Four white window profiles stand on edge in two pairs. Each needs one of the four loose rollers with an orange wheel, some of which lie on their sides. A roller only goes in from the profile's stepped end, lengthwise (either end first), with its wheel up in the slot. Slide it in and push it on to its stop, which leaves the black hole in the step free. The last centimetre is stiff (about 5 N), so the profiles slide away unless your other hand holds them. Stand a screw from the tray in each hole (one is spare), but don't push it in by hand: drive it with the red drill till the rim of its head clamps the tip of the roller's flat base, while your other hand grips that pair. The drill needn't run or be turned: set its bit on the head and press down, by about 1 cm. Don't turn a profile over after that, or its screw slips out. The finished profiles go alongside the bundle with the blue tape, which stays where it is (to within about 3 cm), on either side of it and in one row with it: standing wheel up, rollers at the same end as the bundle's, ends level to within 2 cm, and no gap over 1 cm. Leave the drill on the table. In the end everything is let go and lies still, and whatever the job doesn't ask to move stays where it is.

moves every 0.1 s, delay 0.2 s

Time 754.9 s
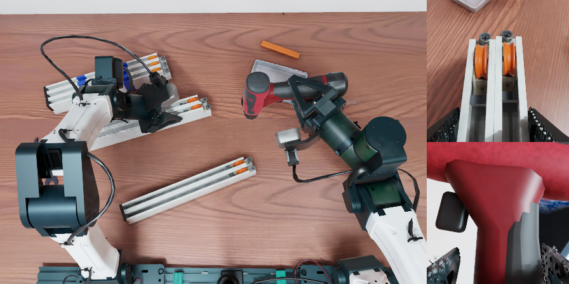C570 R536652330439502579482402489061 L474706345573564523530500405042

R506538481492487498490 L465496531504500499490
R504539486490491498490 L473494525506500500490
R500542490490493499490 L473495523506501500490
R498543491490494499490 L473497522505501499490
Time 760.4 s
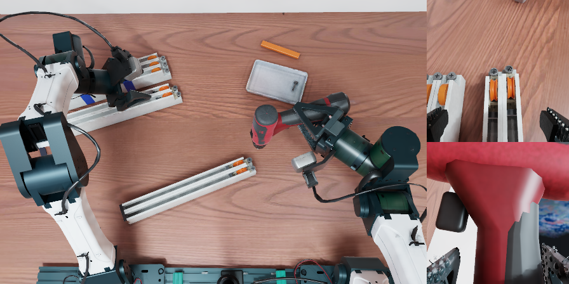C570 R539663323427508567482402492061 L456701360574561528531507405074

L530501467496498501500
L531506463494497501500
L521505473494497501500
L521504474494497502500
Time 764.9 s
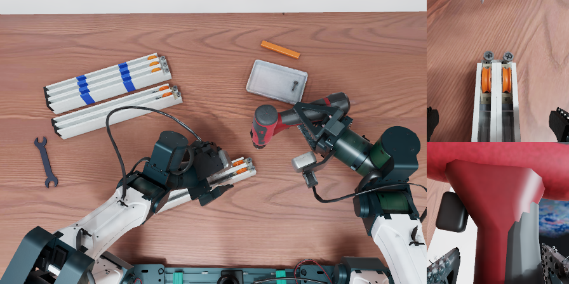C570 R539663323427509567482402492061 L504709307572563528536501407081

hold
L500505500
L500508500
L500511499
L500512499
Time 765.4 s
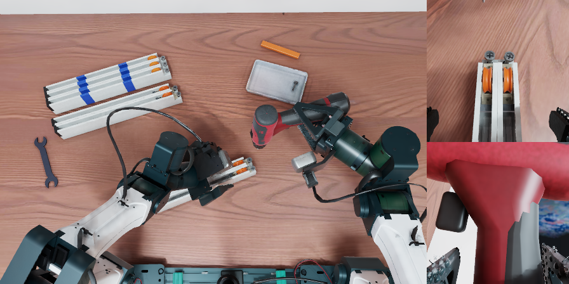C570 R539663323427509567482402492061 L504710307572563529536501407081

L500512499
L499512499
L499508499
L499507499
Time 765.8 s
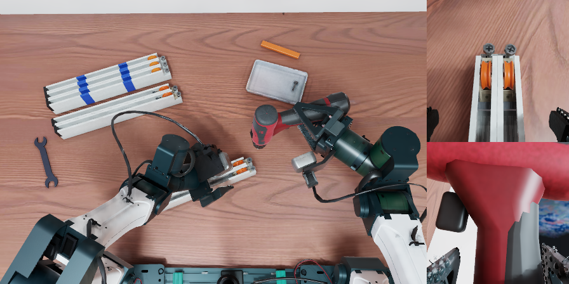C570 R539663323427509567482402492061 L505714307572563529536501407081

L500507500
L500508500
L500509499
L500508500
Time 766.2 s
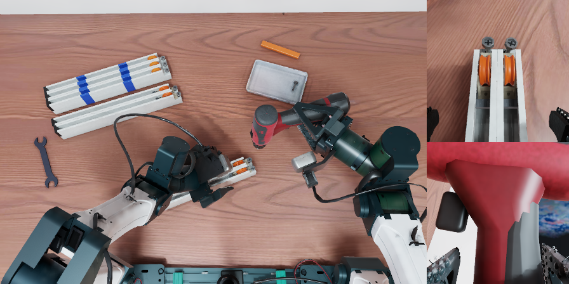C570 R539663323427509567482402492061 L504717307572563529536501407081

L500508500
L499505499
L499503499
hold
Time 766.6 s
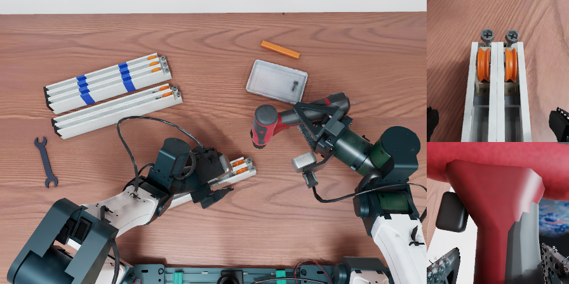C570 R539663323427509567482402492061 L504719307572563529536501407081

hold
hold
L500500500500500500460
L500500500500500500460
L500500500500500500460
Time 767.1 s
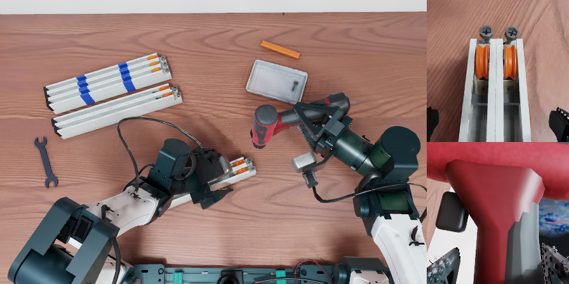C570 R539663323427509567482402492061 L504720306572563529536501407070

L500500501500500500460
L500500501500500500460
L500500501500500500460
hold
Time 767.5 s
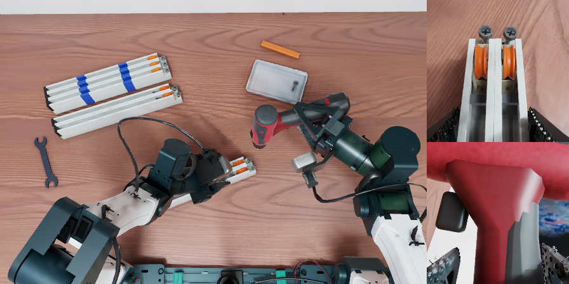C570 R539663323427509567482402492061 L504720306572563528536501407042

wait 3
R496503498
R491507496
R488510494
R486509493
R491506495
R496504498
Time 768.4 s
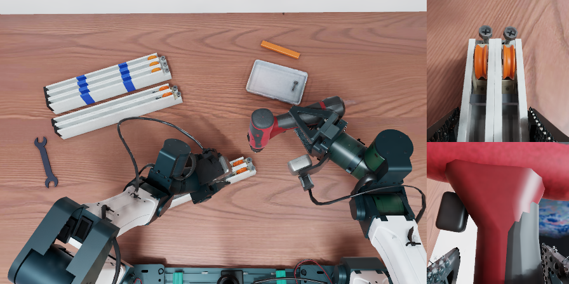C570 R537667322427510567481402494061 L504720306572563528536501407042

R499503499
R498506500
R497505499
R497506500
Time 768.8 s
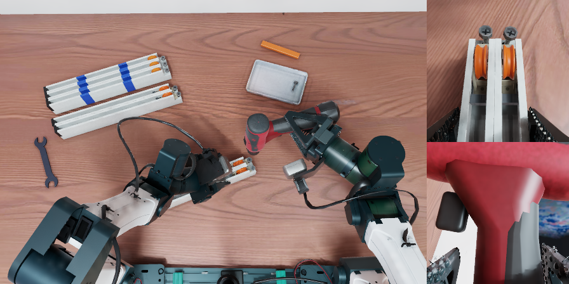C570 R536669321427509568481402493061 L504720306572563528536501407042

R497506500
R497505500
R497507499
R497507499
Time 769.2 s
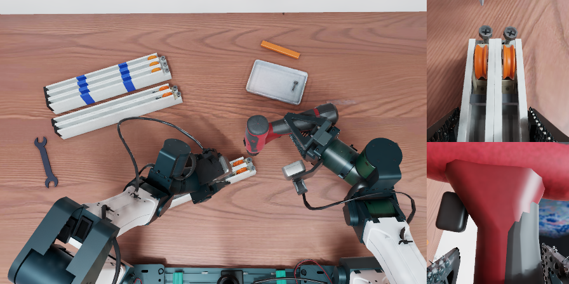C570 R536671321427509568481402493061 L504720306572563528536501407042

R497505499
R497503499
R497500499
R497499499
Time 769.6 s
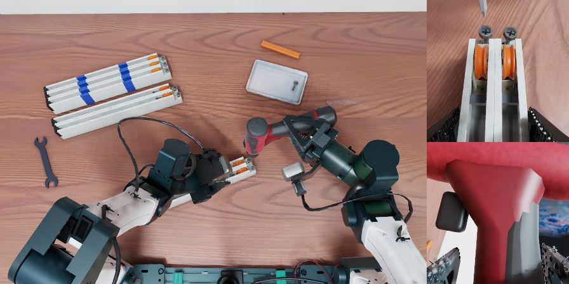C570 R536674321427510568481402493061 L504720306572563528536501407042

R497498499
R497499499
R497499499
R497499499
R497499499
R497499499
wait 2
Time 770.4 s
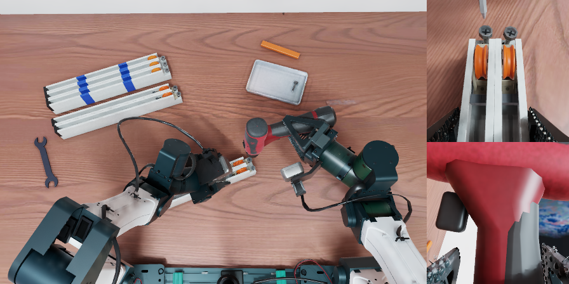C570 R536674321427509568481402493061 L504720306572563528536501407042

hold
hold
hold
hold
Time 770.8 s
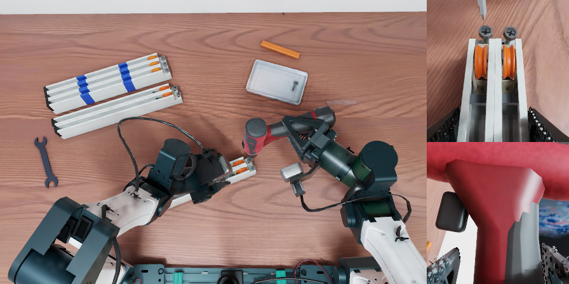C570 R535674321427509568481402493061 L504720306572563528536501407042

hold
R500502501499500500490
R500504501
R500505502498500500490
R499506502
R499506502498500500490
R500506502498500500490
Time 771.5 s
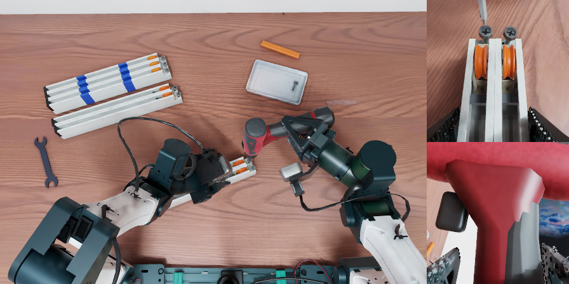C570 R535675321427510568481402494061 L504720306572563528536501407042

R500508502496499499490
R500510502496499499490
R500514502495499499490
R500519501494500498490
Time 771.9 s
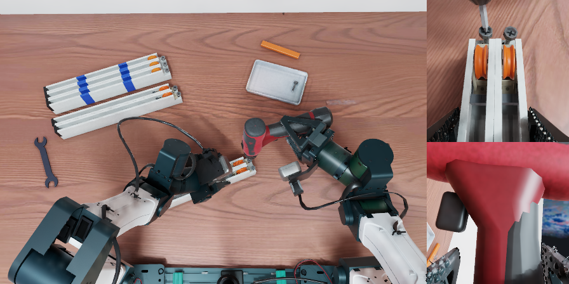C570 R535677322427512568481402497061 L504720306572563528536501407042

R500525500493500497490
R501528499493500496490
R501533497492499495490
R501537495492499495490
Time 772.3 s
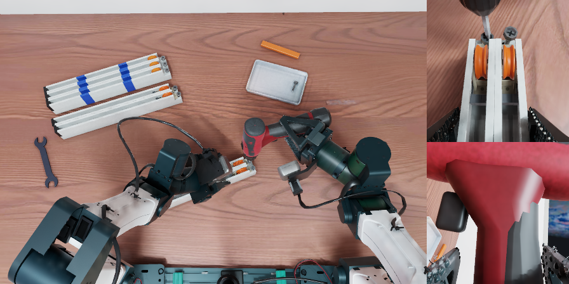C570 R535680323428514568481402500061 L504720306572563528536501407042

R501536494492499495490
R501535493491499495490
R501535492491499494490
R501535492492499494490
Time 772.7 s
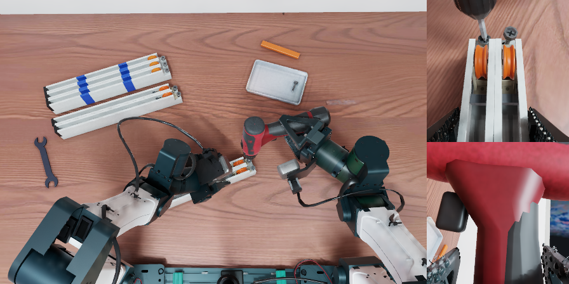C570 R535681324428514568482402500061 L504720306572563528536501407042

R501519492496499496490
R501503492500499497490
R501489491505499498490
R499475491509498500490
R499462492509497500490
R499453494507497500490
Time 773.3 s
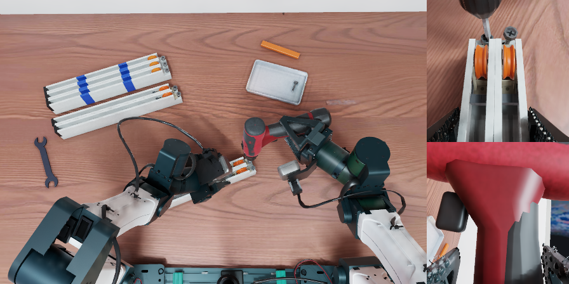C570 R535680323428514568481402500061 L504720306572563528536501407042

R501445491507497500490
R502432488511497501490
R502444483513497501490
R504460483512497500490
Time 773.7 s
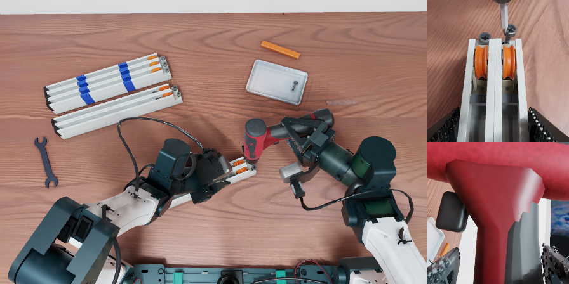C570 R535675320428517567481402504061 L504720306572563528536501407042

R502482489508497500490
R501495494505497500490
R501502496504498499490
R501509496
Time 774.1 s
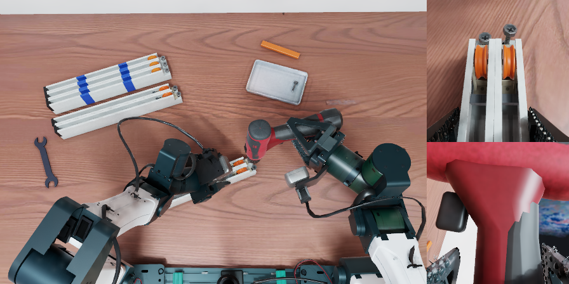C570 R536666316427510568482402496061 L504720306572563528536501407042

R501510497
R501507499
R501506500
R501507499
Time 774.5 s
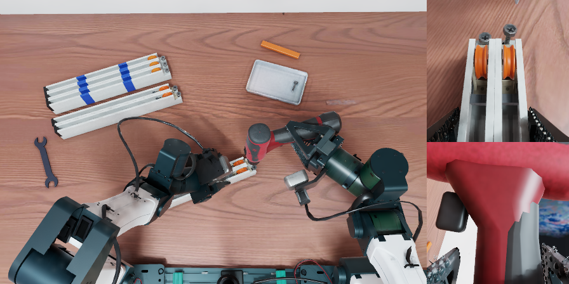C570 R536669316427510568482402495061 L504720306572563528536501407042

R501506499
R501504499
R501502499
hold
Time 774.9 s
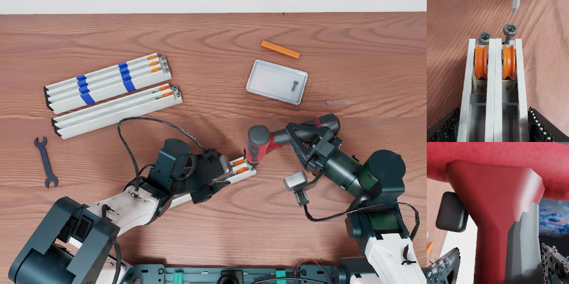C570 R536671316427510568482402495061 L505720306572563528536501407042

hold
hold
hold
R502502501501499499490
R502504503499500500490
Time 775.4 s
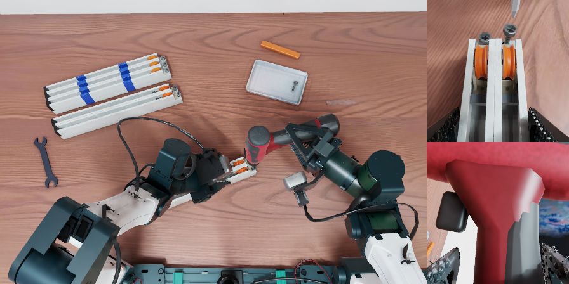C570 R536672316427510568482402494061 L505720306572563528536501407042

R503507504497501500490
R503508504496502500490
R504507504496502500490
R503505503497502500490
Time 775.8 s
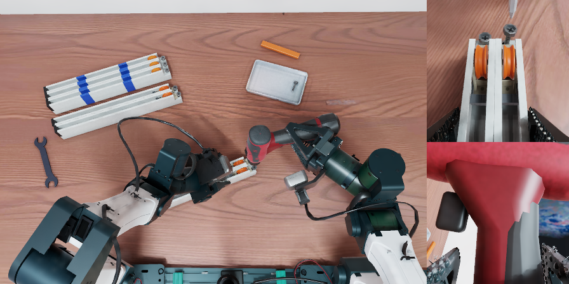C570 R537673316427510567482402495061 L505720306572563528536501407042

R503504503497502500490
R502503502
R502502502
R502501502
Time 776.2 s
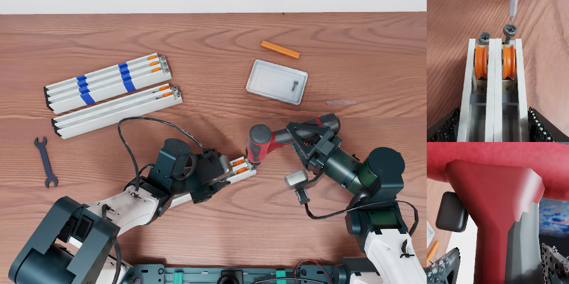C570 R537674317427511568482402497061 L505720306572563528536501407042

R502501502
R502501502
R502501502
R502500502
R502500502
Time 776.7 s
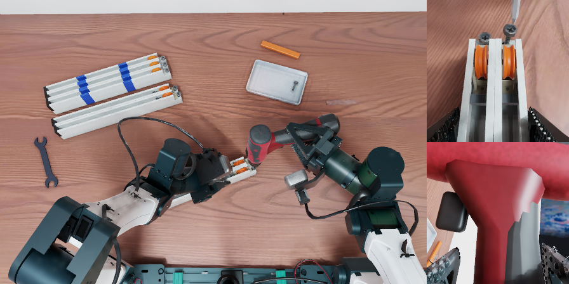C570 R537675317427512568482402498061 L505720306572563528536501407042

R502500502
R501499502
R501498501
R500498501
R500498500
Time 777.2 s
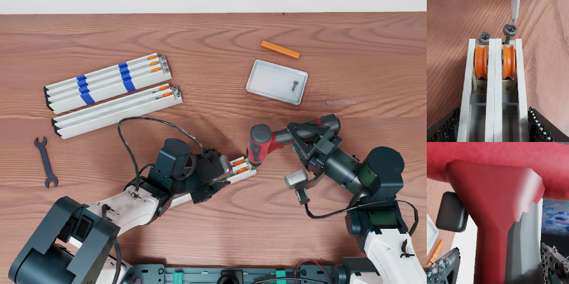C570 R538675317428513568481402499061 L505720306572563528536501407042

R500497500
R499497500
R499498501
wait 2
R499498500
R499497500
